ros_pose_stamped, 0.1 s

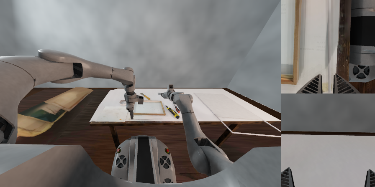R 512 -232 110, 90 0 -43, 0 -100 0, 119. L 242 97 32, 1 0 -100, -100 -5 -1, 20. Base. Camera -242 23 547, 86 0 -50, 1 -100 0
right_pose: {position: {x: 0.5124, y: -0.2318, z: 0.1099}, orientation: {x: -0.845, y: 0.000, z: -0.534, w: 0.001}}
right_gripper: {position: 0.1188}
left_pose: {position: {x: 0.2419, y: 0.0971, z: 0.0317}, orientation: {x: -0.725, y: 0.688, z: -0.003, w: 0.001}}
left_gripper: {position: 0.0195}
base: {forward: 0.0000, left: 0.0000, turn_left: 0.000}

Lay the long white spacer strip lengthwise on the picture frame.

right_pose: {position: {x: 0.5123, y: -0.2318, z: 0.1099}, orientation: {x: -0.845, y: 0.000, z: -0.534, w: 0.001}}
left_pose: {position: {x: 0.2407, y: 0.0970, z: 0.0272}, orientation: {x: -0.725, y: 0.688, z: -0.003, w: 0.001}}
left_gripper: {position: 0.0191}
